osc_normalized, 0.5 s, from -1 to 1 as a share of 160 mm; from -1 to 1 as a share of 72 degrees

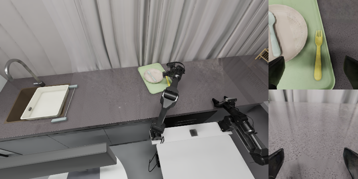R 182 -284 53, 96 5 -26, 6 -100 2, 100. L 438 97 123, 58 0 -82, 3 -100 2, 99. Camera -316 506 954, 60 -7 -80, -11 -99 0

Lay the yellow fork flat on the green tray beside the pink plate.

done
